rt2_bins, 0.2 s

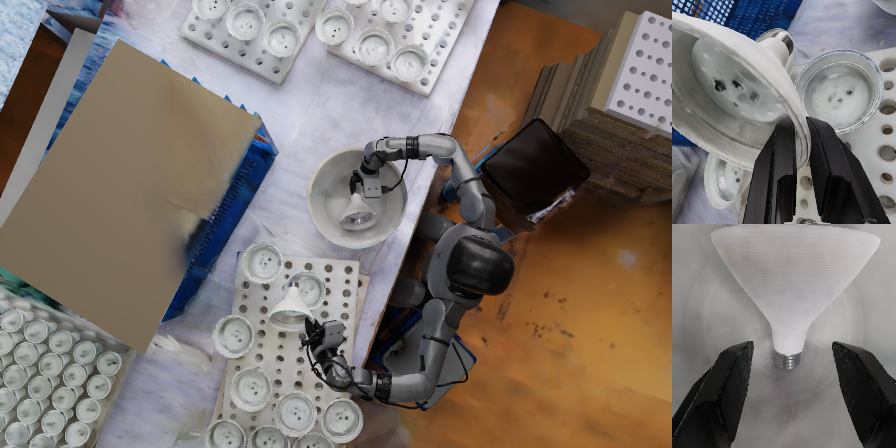R 304 -119 92, -2 56 -83, 89 38 23, 49. L 315 268 277, 64 -51 -58, -77 -34 -54, 8. Camera 297 104 1504, 3 -8 -100, -94 -34 0

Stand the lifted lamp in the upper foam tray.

0 128 128 128 128 128 128 98 127 140 128 156 124 122 255
